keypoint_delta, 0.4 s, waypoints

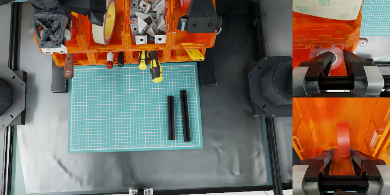R 96 529 366, -6 94 33, -100 -5 -4, 26. L -196 533 253, -1 100 0, 5 0 -100, 17. Camera 810, -1 98 18, 100 1 0

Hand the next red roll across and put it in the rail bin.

R500489496501500501492499501 L501489500497501515499501482
